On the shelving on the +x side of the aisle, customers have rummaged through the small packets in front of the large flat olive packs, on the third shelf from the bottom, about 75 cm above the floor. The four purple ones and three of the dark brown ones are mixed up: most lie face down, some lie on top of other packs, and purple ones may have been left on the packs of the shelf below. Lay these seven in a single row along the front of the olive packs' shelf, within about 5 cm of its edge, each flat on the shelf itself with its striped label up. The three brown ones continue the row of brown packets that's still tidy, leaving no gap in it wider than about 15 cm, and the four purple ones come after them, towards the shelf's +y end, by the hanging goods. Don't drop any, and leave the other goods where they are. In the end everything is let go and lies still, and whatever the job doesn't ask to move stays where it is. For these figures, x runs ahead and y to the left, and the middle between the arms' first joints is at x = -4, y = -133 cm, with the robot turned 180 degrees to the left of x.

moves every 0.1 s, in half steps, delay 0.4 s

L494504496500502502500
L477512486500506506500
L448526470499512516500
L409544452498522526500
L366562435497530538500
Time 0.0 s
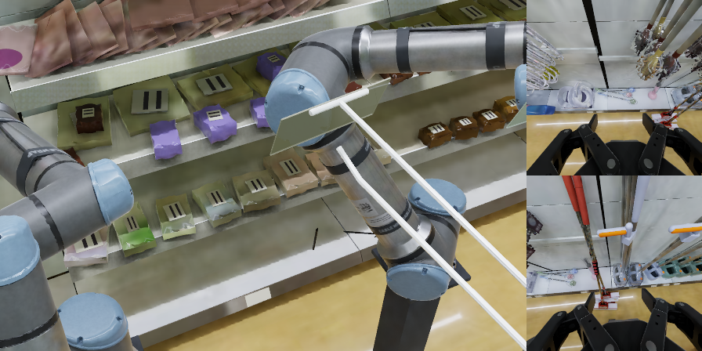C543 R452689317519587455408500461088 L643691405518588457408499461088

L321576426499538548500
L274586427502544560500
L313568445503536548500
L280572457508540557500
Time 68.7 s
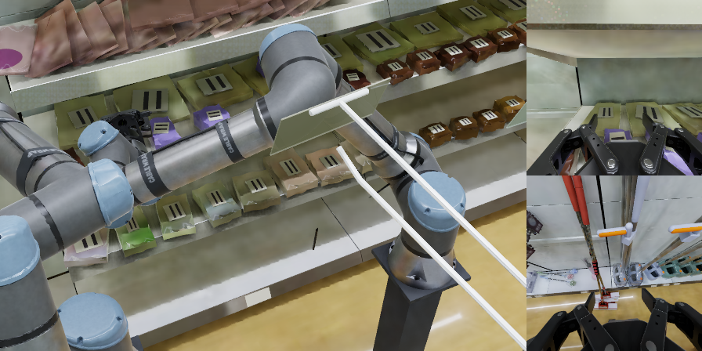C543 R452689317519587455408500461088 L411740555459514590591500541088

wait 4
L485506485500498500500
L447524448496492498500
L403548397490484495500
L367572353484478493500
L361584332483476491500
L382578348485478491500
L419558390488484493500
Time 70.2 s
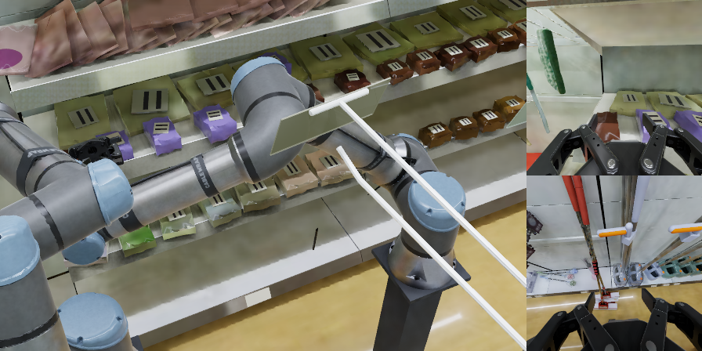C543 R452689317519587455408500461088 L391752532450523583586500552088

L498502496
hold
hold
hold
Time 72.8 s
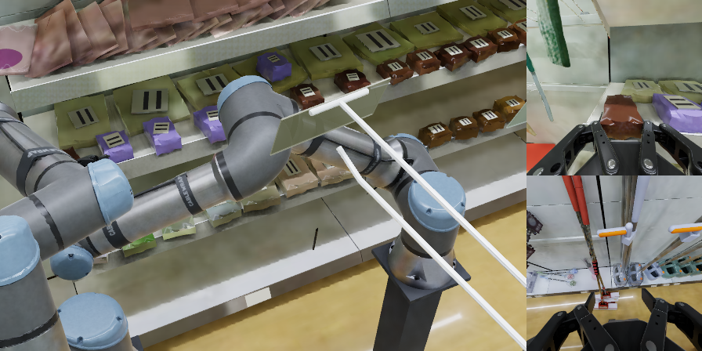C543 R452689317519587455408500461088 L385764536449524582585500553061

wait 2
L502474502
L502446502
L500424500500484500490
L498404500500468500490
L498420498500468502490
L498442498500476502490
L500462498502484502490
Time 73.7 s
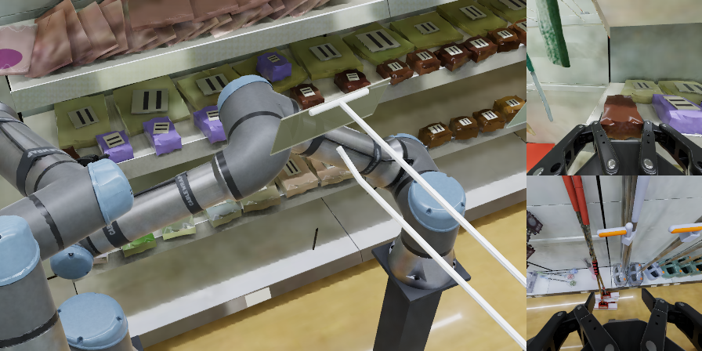C543 R452689317519587455408500461088 L385761536447525581584500554061

L500478500500492502490
L500486500
L500490500
L500490500
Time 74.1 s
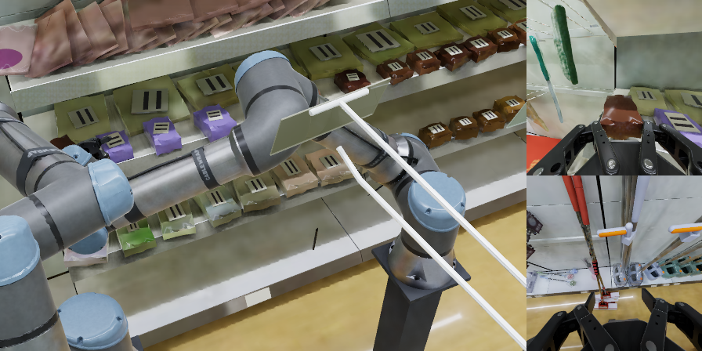C543 R452689317519587455408500461088 L385754536439525575577500563061

L500492500
L500492500
L500494500
hold
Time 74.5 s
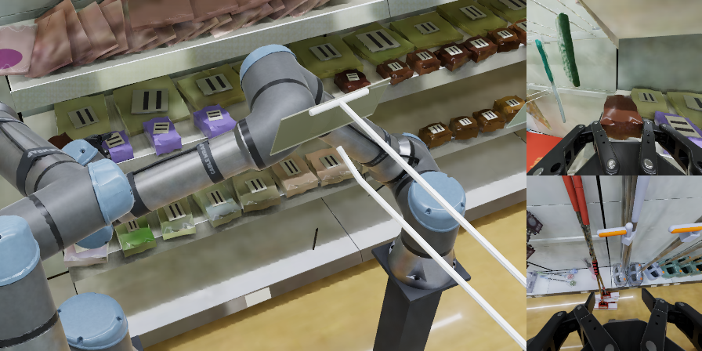C543 R452689317519587455408500461088 L385753536438525574577500564061

hold
hold
hold
L506498504502500498490
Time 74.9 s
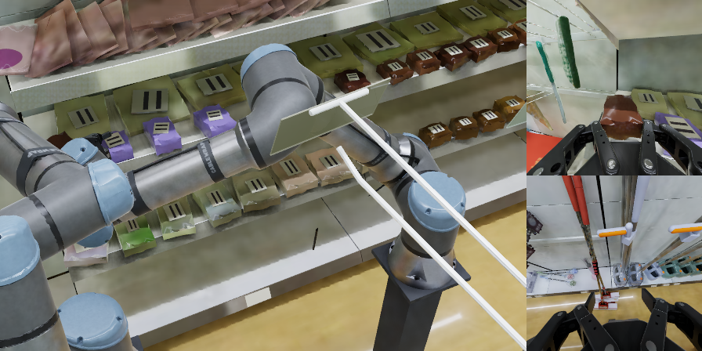C543 R452689317519587455408500461088 L385752536438524574576500564061

L521492521504502496490
L543484545509502493490
L575476573513504489490
L608468599517504485490
L644462624521506481490
L679460642524506476490
L714460653528508472490
L674472620522506477490
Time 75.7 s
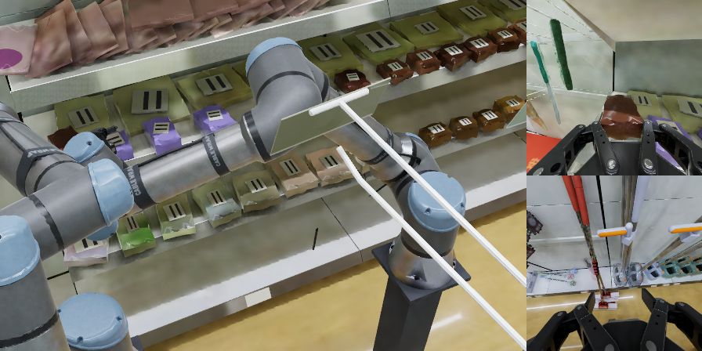C543 R452689317519587455408500461088 L391750542439524576577495564061

L699476619524508476490
L723480619524508474490
L680486594519506479490
L710490598522508475490
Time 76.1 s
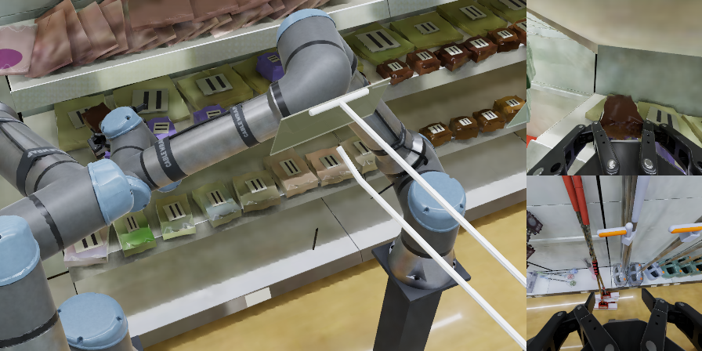C543 R452689317519587455408500461088 L415744561444521580578480560061

L734496596522508473490
L691500575517506479490
L716504574520508475490
L728510567520508475490
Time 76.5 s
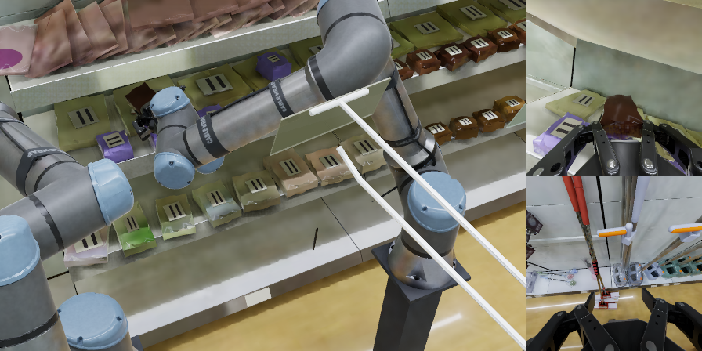C543 R452689317519587455408500461088 L436742572448519583577469555061

L744516564522508473490
L747522557520508473490
L728524545518508473490
L692524533516508477490
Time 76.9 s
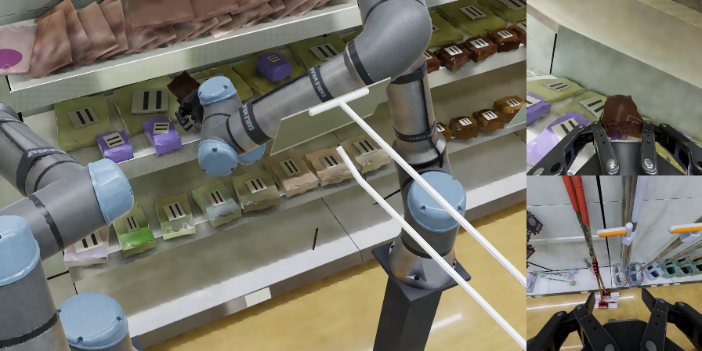C543 R452689317519587455408500461088 L462741582452517586575457550061

L643520522511506483490
L591514512507504488490
L554510508504502494490
L528506504
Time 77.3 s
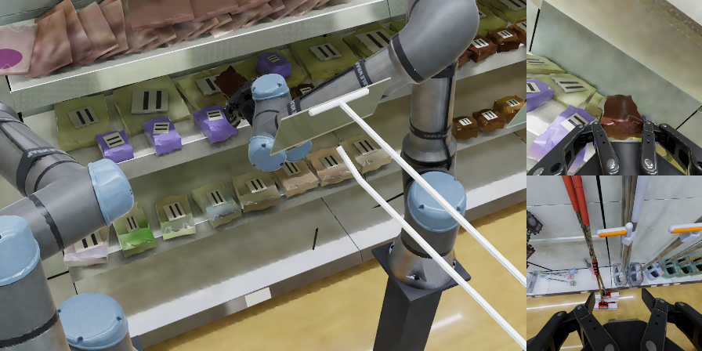C543 R452689317519587455408500461088 L493744589458515589571444543061

L514504501
L506504500
hold
hold
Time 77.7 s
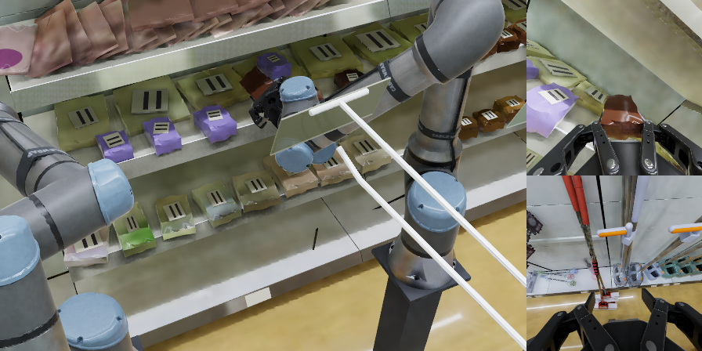C543 R452689317519587455408500461088 L501745591459514590570441540061

hold
hold
L500502500519494455490
L500502500538486412490
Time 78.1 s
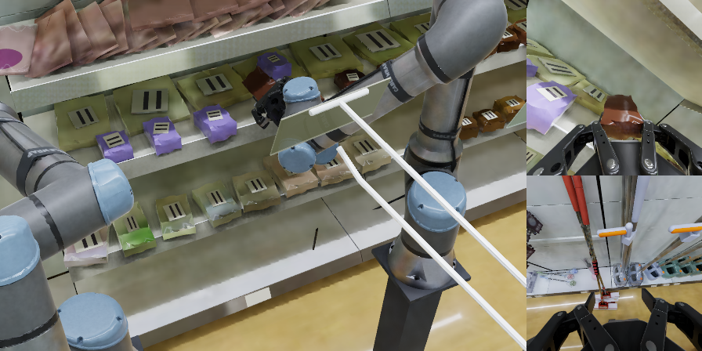C543 R452689317519587455408500461088 L502745591459514590569440540061

L500502500557480373490
L500500500568476346490
L500500500575474333490
L500500500578474327490
L500498500580472319490
L500498500585472313490
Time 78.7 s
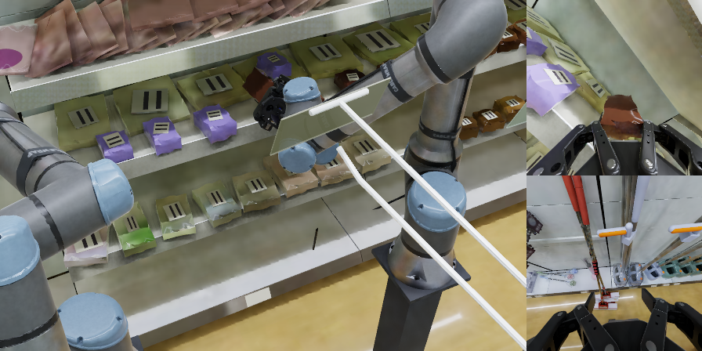C543 R452689317519587455408500461088 L502745591459514590540414531061

L500498500587470307490
L498498500589470301490
L498498500592468296490
L498498500594468290490
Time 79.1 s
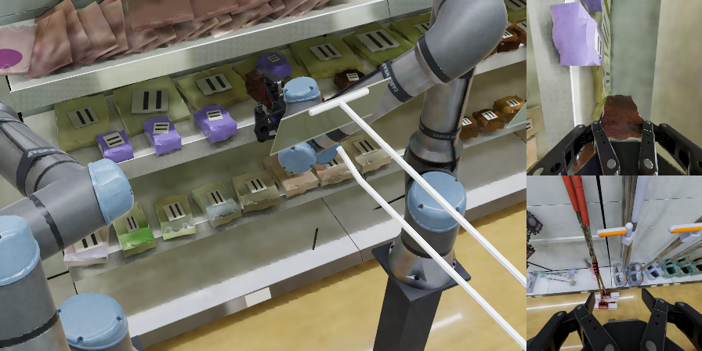C543 R452689317519587455408500461088 L502746591459514590476403505060

L496508502586476329490
L496520504577484371490
L496532504568490410490
L498534504554494443490
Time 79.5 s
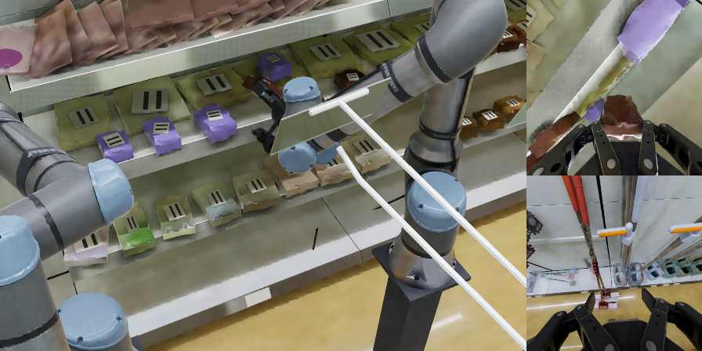C543 R452689317519587455408500461088 L502745591460514590420447473060

L498538506546498475490
L500538506539500493490
L500540506536502504490
L500534506528502508490
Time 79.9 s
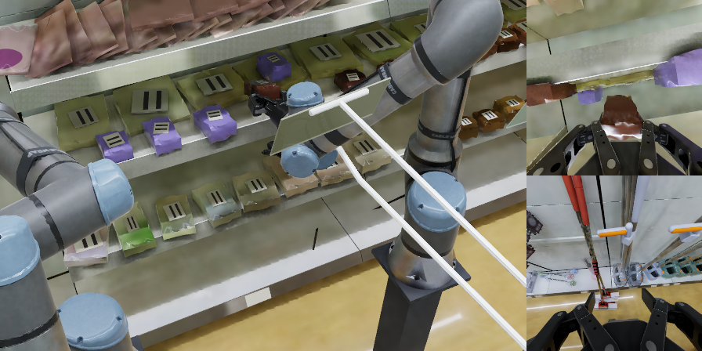C543 R452689317519587455408500461088 L501748591459507591409491460060

L500534506527502510490
L500536506527500512490
L500540506529500514490
L500534504525500512490
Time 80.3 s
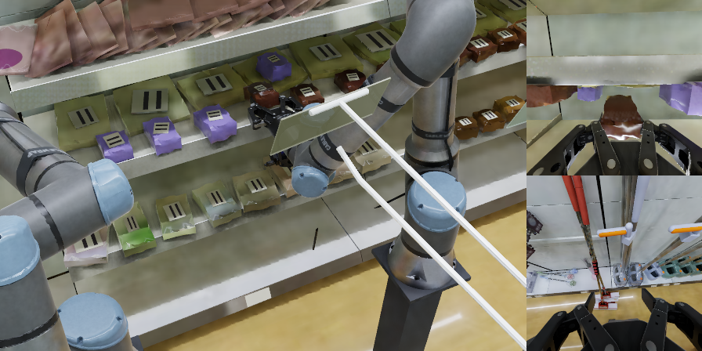C543 R452689317519587455408500461088 L501753592459492591409500459060

L502536502520500507490
L502540502512500505490
L502532500506500502527
L500524500504500500527
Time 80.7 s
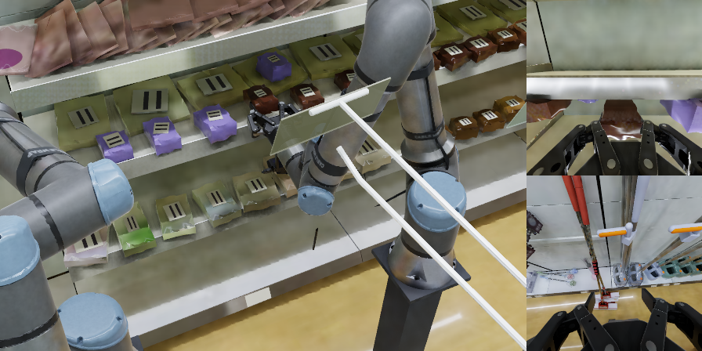C543 R452689317519587455408500461088 L500757593460480589409500459060

L500514500502500500527
L500508500500500500527
L500504500500500500524
L500502500500500500507
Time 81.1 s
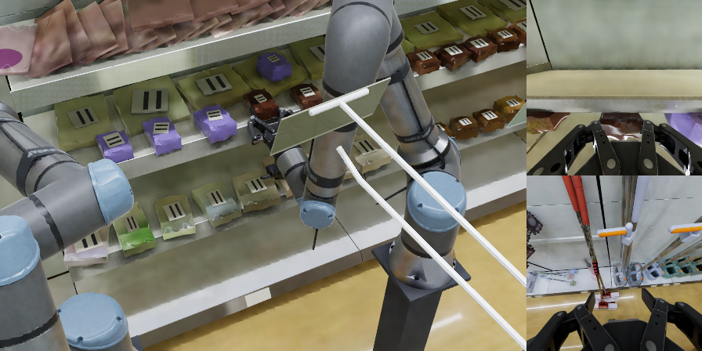C543 R452689317519587455408500461088 L501761593460476589409500459060

hold
hold
hold
hold
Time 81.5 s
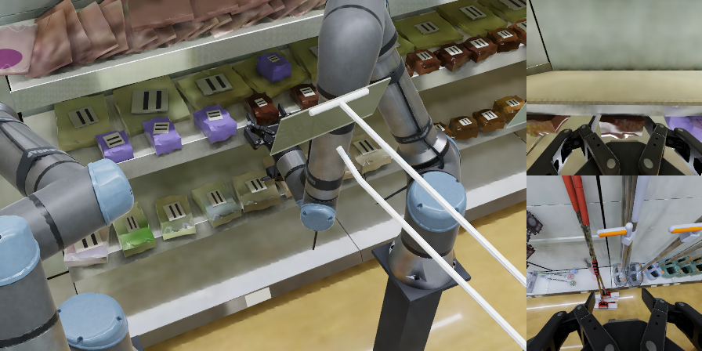C543 R452689317519587455408500461088 L501762593460476588409500459087

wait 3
L500472500486500493500
L498448502475500488500
L500442500473500488500
L500424500467500486500
L504436498473500490500
L504422498467500486500
L504410498461502483500
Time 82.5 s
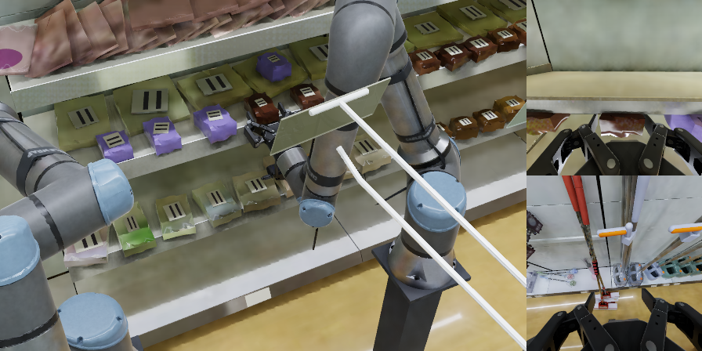C543 R452689317519587455408500461088 L500758593459484590409501459087

L502396498455502481500
L504412498444504528500
L506432498435508576500
L506454498426514621500
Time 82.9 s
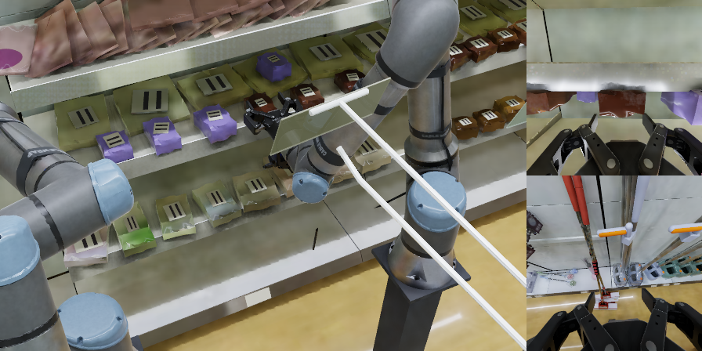C543 R452689317519587455408500461088 L500751593459497591409500459087

L504472500422520651500
L502484500421524667500
L500490500418526677500
L500494500415528687500
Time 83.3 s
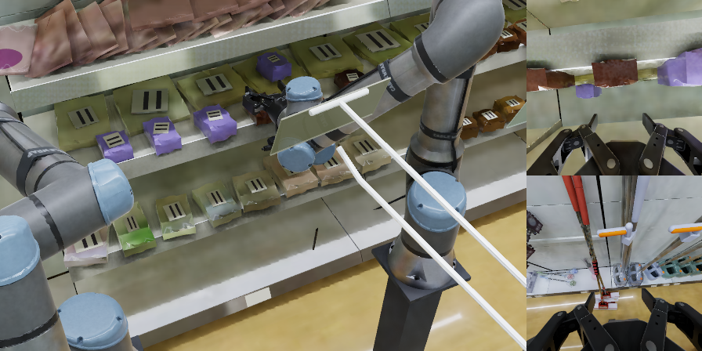C543 R452689317519587455408500461088 L500742593459512591411470464087

L500496500413530693500
L500496500410530700500
L500496500408532706500
L500496500404532714500
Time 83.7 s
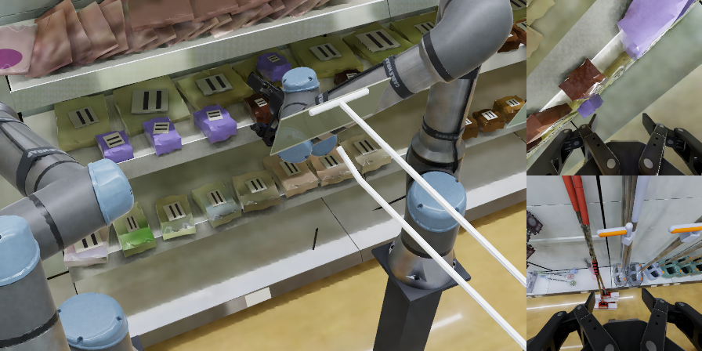C543 R452689317519587455408500461088 L501741593459514590439422485087

L500496500401534720500
L500496500418528683500
L500496500434522646500
L500496500451518609500
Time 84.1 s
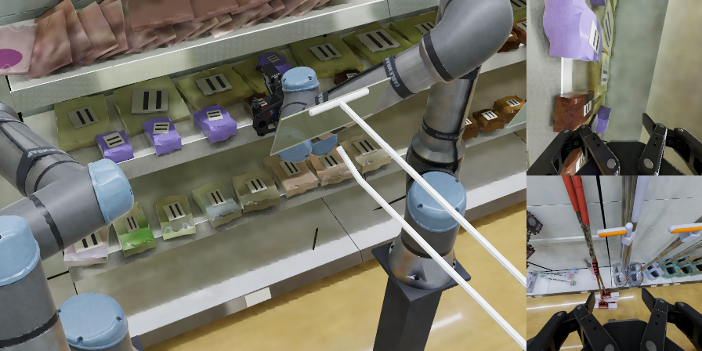C543 R452689317519587455408500461088 L501741593459514590498401514087

L500496500467512574500
L500496500481506541500
L500498500491504521500
L500498500497502510500
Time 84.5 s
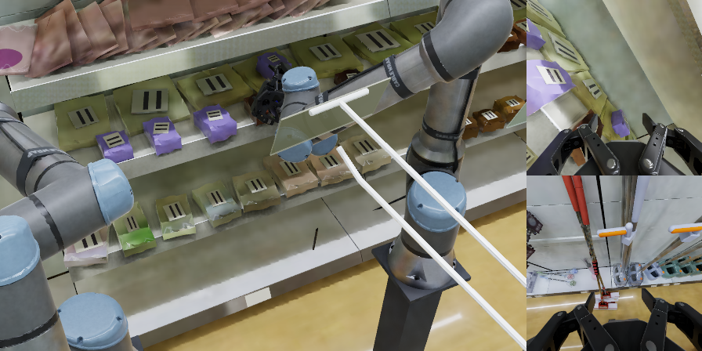C543 R452689317519587455408500461088 L501741593459514590560429538087

hold
hold
L502500506498500504500
L506508524489498509500
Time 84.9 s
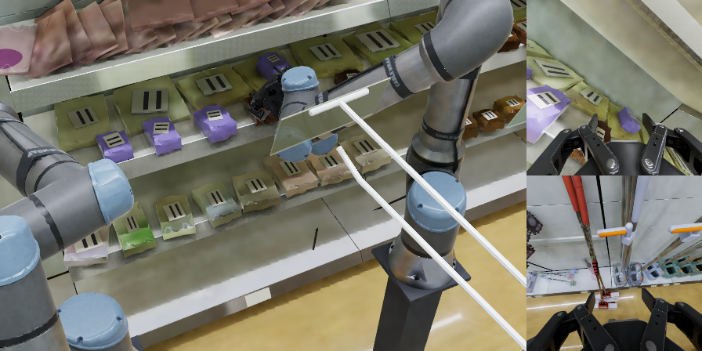C543 R452689317519587455408500461088 L501741593460514590569440540087

L515518553479498521500
L527530582466498532500
L543540605453500545500
L562546620444502552500
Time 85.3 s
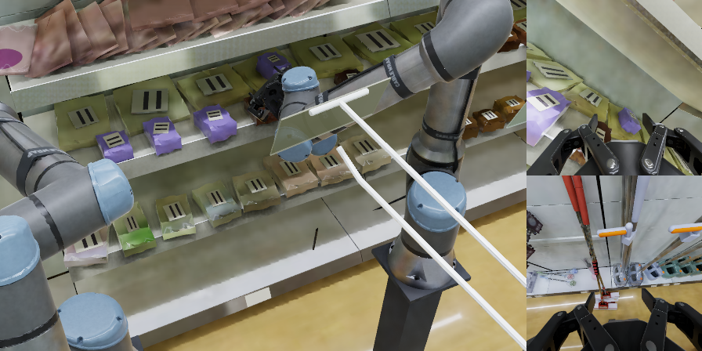C543 R452689317519587455408500461088 L501741594459514590570442541087

L578550621438504558500
L587548614438506558500
L586540596444508554500
L571530571455508543500
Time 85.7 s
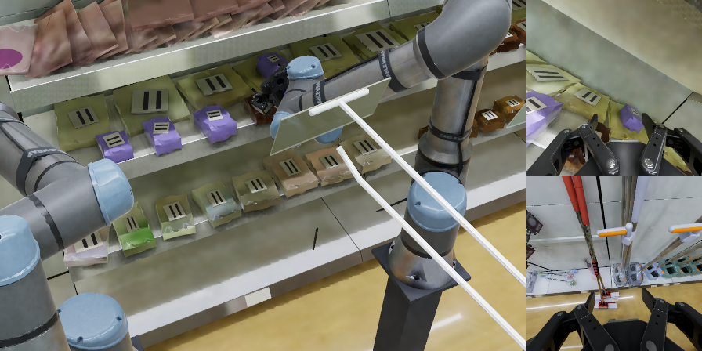C543 R452689317519587455408500461088 L505745605456523587578462550087

L549518545470506530500
L530510526483504517500
L515504513491502509500
L508502507496500504500
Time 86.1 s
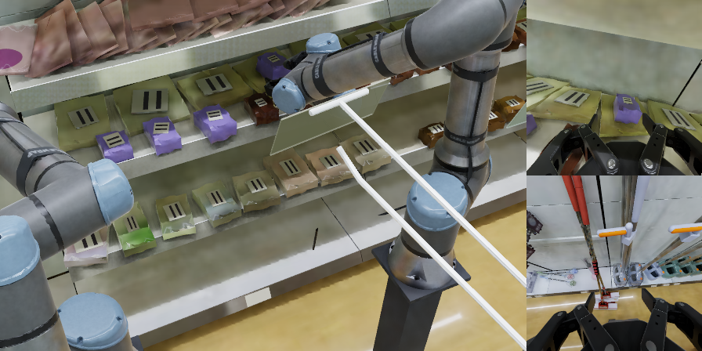C543 R452689317519587455408500461088 L515750618452532582584492553087

L504500502
hold
hold
hold
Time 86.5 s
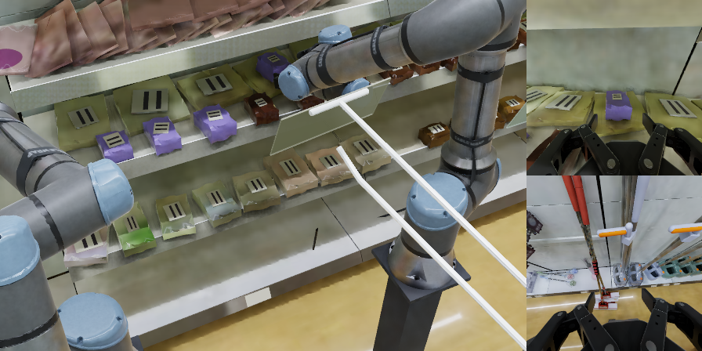C543 R452689317519587455408500461087 L518751620451534580585499552087

hold
L493502510
L487506519
L480510529
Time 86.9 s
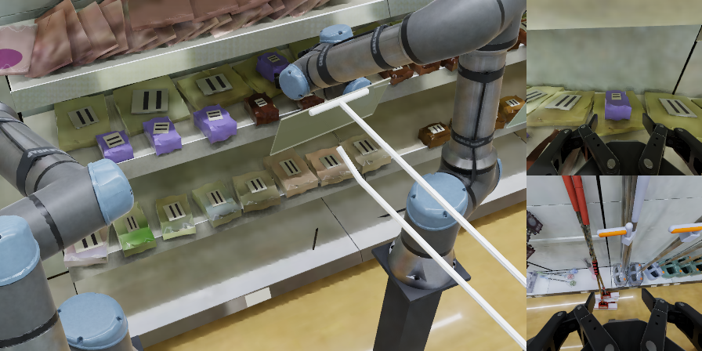C543 R452689317519587455408500461087 L518751620451534580585500552087

L476514534
L475516538500498500500
L476514534
L476516534
L476516534500496500500
L476516534
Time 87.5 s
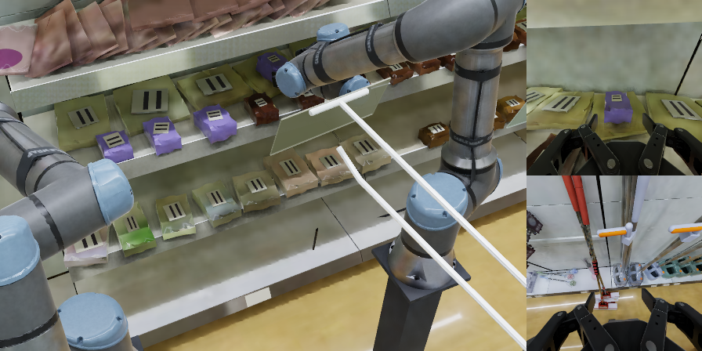C543 R452689317519587455408500461087 L515753624451534580585500553088

L478514535
L478514533
L480512531
L482512527
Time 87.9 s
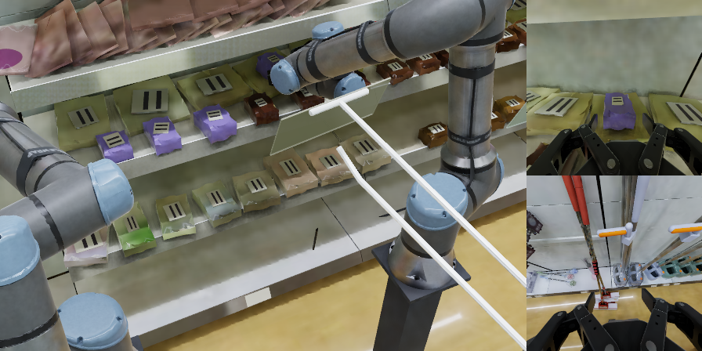C543 R452689317519587455408500461087 L513755627450534579584500554088

L487510521
L491506515500498500460
L493504510500498500460
L496502504500498500460
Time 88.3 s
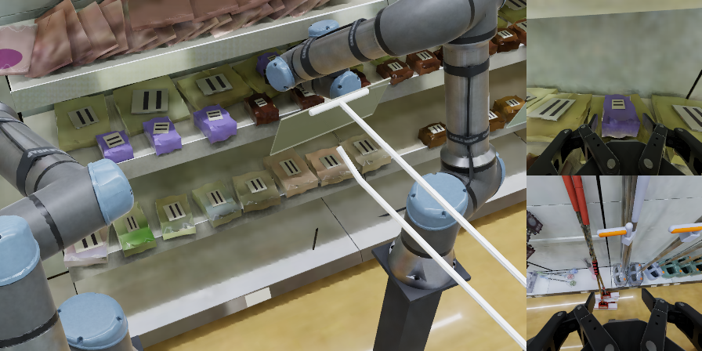C543 R452689317519587455408500461087 L510756631449535579584500554088

hold
L500502500500500500460
L500502500500500500460
L500502500500500500460
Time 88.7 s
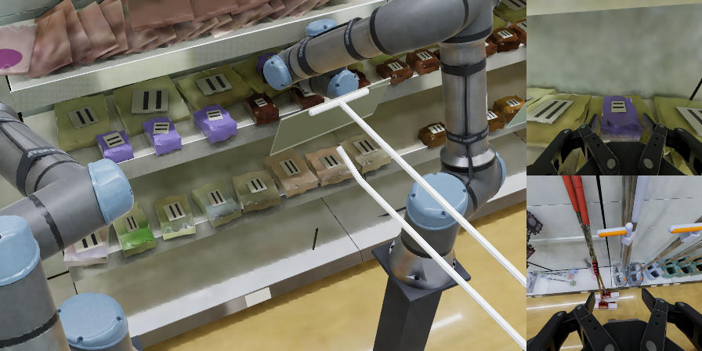C543 R452689317519587455408500461087 L509757633449534579584500555073

L500502500500500500460
hold
hold
hold
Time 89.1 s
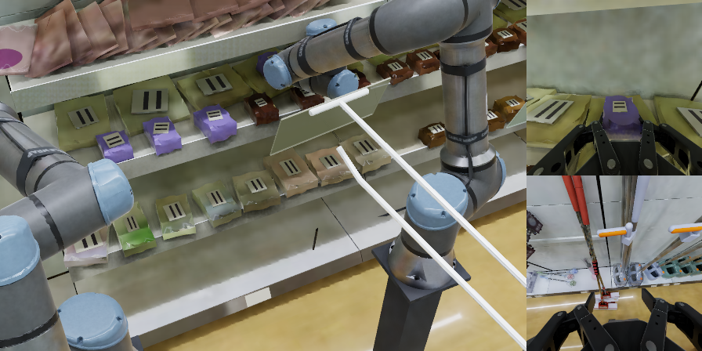C543 R452689317519587455408500461087 L509757633448534578584500555060

hold
L500470500
L500440500
L500440500
L500448500
L500466500
L500480500
L500488500
L500490502
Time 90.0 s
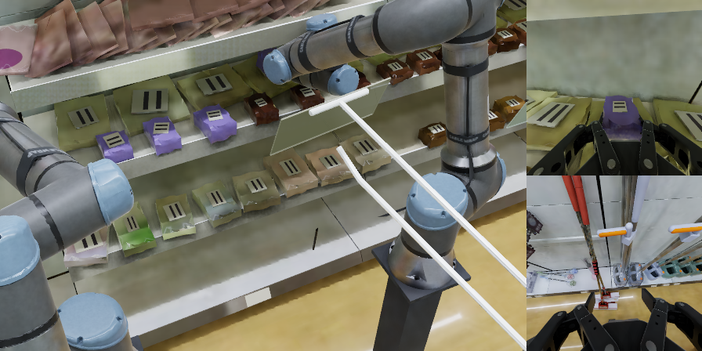C543 R452689317519587455408500461087 L509752633449535578584500555060

L500492502
L500494502
L500498500
hold
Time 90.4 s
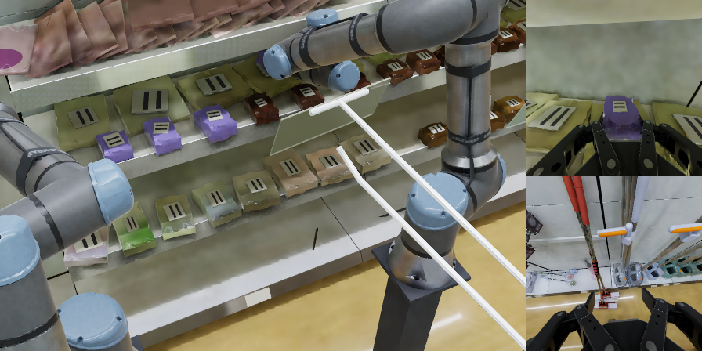C543 R452689317519587455408500461087 L509750633449535578584500555060

hold
hold
L492502495
L473504486498502500490
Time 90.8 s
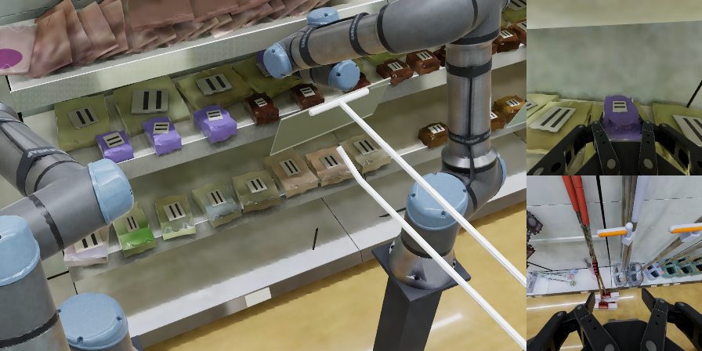C543 R452689317519587455408500461087 L509749633448534578584500555060

L444508468496506500490
L412510444494508498490
L379510418494512498490
L355508388496514498490
L341500359498516498490
L335490331504516498490
L338476307508516501490
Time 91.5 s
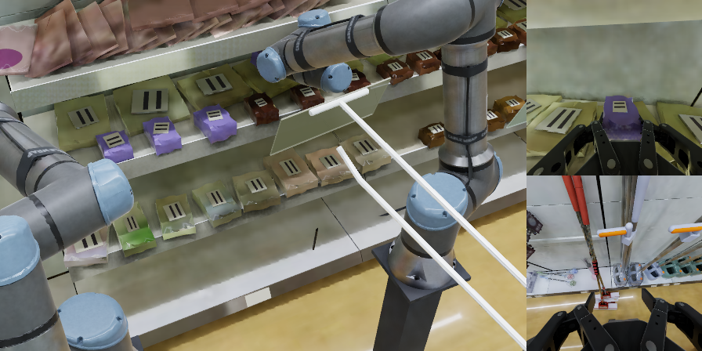C543 R452689317519587455408500461087 L499750627451536579585501552060

L378476344508512501490
L389464332514510503490
L398452321518510505490
L403440305522508507490
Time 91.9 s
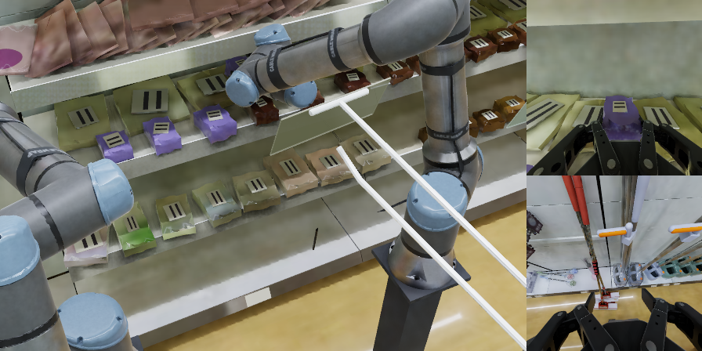C543 R452689317519587455408500461087 L482750612456537582588500547060

L411432298523506512490
L427430307523504512490
L445436332521502511490
L462450371517502509490
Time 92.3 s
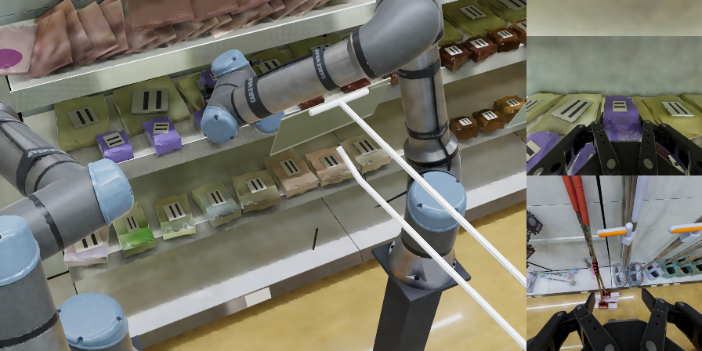C543 R452689317519587455408500461087 L468745591460531586590499543060

L478466414512502507490
L487480449508500505490
L494490474
L497496488
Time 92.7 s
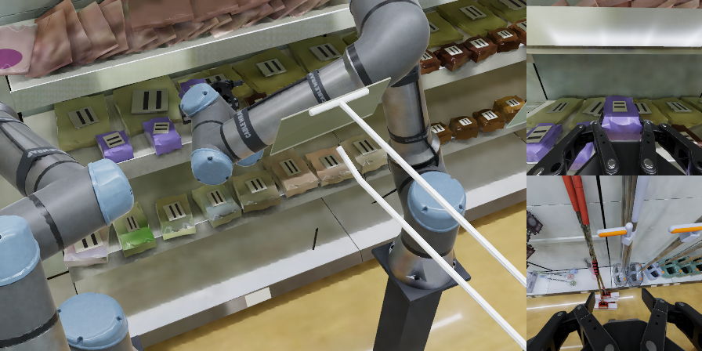C543 R452689317519587455408500461087 L460736569460521589591499541060

L498500494
hold
hold
hold
